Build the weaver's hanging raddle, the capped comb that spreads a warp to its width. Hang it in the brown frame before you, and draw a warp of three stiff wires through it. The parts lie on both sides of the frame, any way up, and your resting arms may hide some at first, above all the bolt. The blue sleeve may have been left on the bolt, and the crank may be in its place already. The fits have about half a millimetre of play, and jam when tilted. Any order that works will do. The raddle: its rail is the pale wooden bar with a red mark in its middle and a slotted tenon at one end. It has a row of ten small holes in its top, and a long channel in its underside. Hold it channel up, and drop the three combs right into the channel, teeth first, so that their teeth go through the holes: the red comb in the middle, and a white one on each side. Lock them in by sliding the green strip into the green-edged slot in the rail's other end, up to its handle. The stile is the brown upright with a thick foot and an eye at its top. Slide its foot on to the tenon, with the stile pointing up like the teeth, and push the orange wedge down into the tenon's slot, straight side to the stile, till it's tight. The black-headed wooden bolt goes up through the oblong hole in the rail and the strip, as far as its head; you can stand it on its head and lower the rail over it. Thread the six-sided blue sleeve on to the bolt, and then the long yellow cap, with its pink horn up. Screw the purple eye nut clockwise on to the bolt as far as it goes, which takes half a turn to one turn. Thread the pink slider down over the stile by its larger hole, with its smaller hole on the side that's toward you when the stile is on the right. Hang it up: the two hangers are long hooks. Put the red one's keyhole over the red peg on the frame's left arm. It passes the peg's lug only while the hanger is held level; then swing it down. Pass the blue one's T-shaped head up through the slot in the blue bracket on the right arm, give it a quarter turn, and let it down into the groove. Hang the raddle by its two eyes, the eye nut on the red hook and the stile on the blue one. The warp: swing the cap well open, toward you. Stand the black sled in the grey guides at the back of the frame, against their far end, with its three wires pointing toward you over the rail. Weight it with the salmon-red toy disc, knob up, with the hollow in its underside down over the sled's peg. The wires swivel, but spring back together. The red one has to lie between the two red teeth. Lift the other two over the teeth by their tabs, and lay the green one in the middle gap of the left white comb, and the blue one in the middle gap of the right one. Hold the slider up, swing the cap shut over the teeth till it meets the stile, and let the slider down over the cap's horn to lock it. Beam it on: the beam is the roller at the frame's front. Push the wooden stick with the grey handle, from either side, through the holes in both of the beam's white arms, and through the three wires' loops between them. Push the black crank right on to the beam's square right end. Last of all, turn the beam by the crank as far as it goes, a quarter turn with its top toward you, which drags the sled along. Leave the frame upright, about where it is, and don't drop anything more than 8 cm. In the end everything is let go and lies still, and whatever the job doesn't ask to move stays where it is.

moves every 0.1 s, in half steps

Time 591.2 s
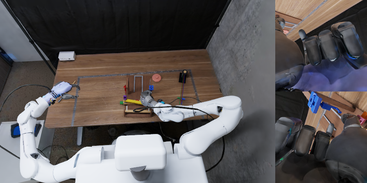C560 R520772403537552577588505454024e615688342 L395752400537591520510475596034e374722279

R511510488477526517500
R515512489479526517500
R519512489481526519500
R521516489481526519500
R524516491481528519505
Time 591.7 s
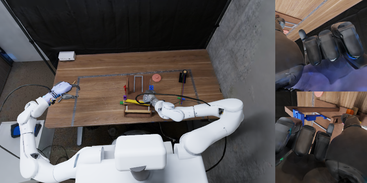C560 R525776400543572555574507433025e617691339 L395752400537591520510475596034e374722279

R524516491481528519505
R526518493483528521500
R526518495485528523500
R528520497485528523500
R526520501485526523500e513500475
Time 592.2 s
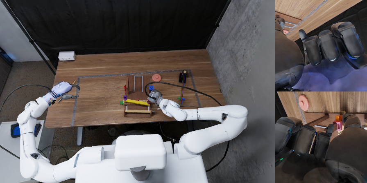C560 R531781398539586534555508417028e621693332 L395752400537591520510475596034e374722279

R528520505487526523505e511498477
R532522510487528523505
R529526513487526525500
R525524519489526525500
R523522525491526526500
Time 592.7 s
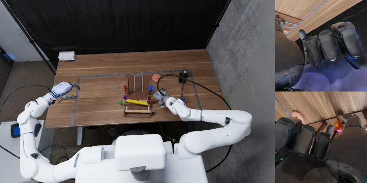C560 R537787400521597513530506405032e624695325 L395752400537591520510475596034e374722279

R519522527493524528500
R516524535493522530500
R512526537492520532500
R508524546494520532500
R506524550494518532500e491494526
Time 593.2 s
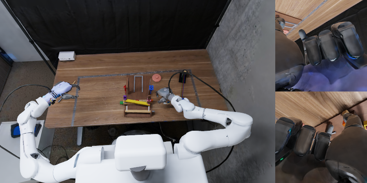C560 R539793409493600504510505401032e624696324 L395752400537591520510475596034e374722279

R495524556494514534500e486494539
R495524560494514534500
R491526564494510532500
R485522559497506528500
R490516550499506520500
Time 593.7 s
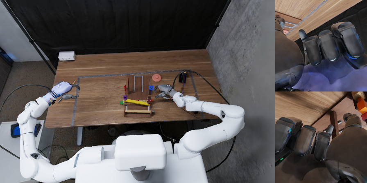C560 R534798422465594502501502400032e619698334 L395752400537591520510475596034e374722279

R492514540499504516500
R490510532499502514500
R493508528500502510500
R493508524500502508500
R491504518500500508500
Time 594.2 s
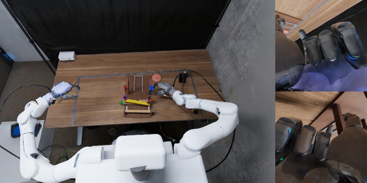C560 R532800429455589501498501400032e616702339 L395752400537591520510475596034e374722279

R493504516500500506500
R495504516500500506500
R493504516
R493504516500502506500
R496502510
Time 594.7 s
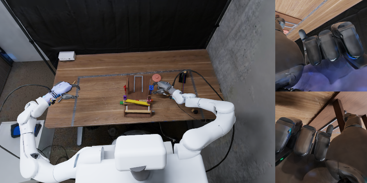C560 R530801432450587501498500400032e614704342 L395752400537591520510475596034e374722279

R500502504
hold
hold
hold
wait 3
R490516502
